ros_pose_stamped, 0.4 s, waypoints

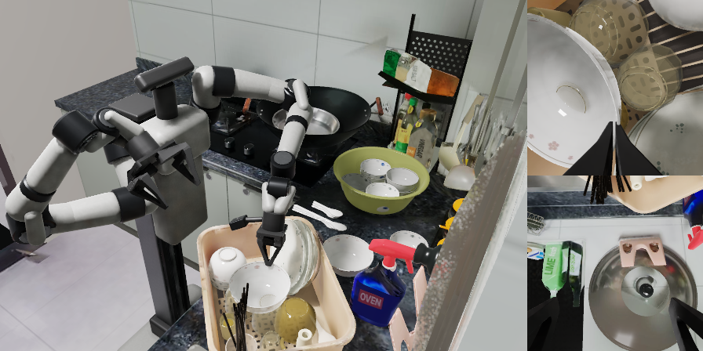R 322 -250 447, 78 2 -63, -1 100 2, 89. L 415 -68 153, 13 -37 -92, -36 85 -40, 2. Base. Camera 852 -716 955, -47 68 -56, 82 57 0
right_pose: {position: {x: 0.3217, y: -0.2502, z: 0.4471}, orientation: {x: 0.001, y: 0.903, z: 0.011, w: 0.431}}
right_gripper: {position: 0.0892}
left_pose: {position: {x: 0.4149, y: -0.0684, z: 0.1535}, orientation: {x: -0.193, y: 0.960, z: -0.201, w: 0.030}}
left_gripper: {position: 0.0018}
base: {forward: 0.0000, left: 0.0000, turn_left: 0.000}

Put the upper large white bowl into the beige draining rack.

right_pose: {position: {x: 0.3216, y: -0.2500, z: 0.4471}, orientation: {x: 0.001, y: 0.902, z: 0.011, w: 0.431}}
left_pose: {position: {x: 0.4146, y: -0.0701, z: 0.1547}, orientation: {x: -0.189, y: 0.960, z: -0.203, w: 0.030}}
left_gripper: {position: 0.0176}
base: {forward: -0.0001, left: 0.0001, turn_left: 0.000}
